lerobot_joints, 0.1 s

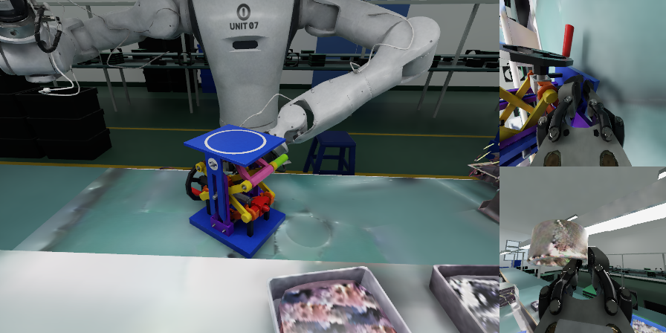R joints -78 -10 80 -110 -15 -10 -51, 455 -336 541, 55 35 76, 51 -86 2, 10. L joints 13 -57 32 -110 83 12 -25, 322 -33 29, 39 -69 -61, -69 22 -69, 0. Camera 844 18 394, -87 0 -49, 0 100 0
{"right_j1.pos": -78.2, "right_j2.pos": -10.3, "right_j3.pos": 80.2, "right_j4.pos": -110.4, "right_j5.pos": -15.1, "right_j6.pos": -9.9, "right_j7.pos": -50.7, "right_grip.pos": 8, "left_j1.pos": 13.3, "left_j2.pos": -56.9, "left_j3.pos": 31.6, "left_j4.pos": -110.2, "left_j5.pos": 83.2, "left_j6.pos": 12.5, "left_j7.pos": -24.9, "left_grip.pos": 0}

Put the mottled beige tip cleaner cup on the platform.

{"right_j1.pos": -77.2, "right_j2.pos": -9.5, "right_j3.pos": 79.8, "right_j4.pos": -110.8, "right_j5.pos": -16.8, "right_j6.pos": -10.0, "right_j7.pos": -48.5, "right_grip.pos": 0, "left_j1.pos": 13.7, "left_j2.pos": -56.8, "left_j3.pos": 32.3, "left_j4.pos": -110.0, "left_j5.pos": 82.5, "left_j6.pos": 11.5, "left_j7.pos": -25.6, "left_grip.pos": 0}
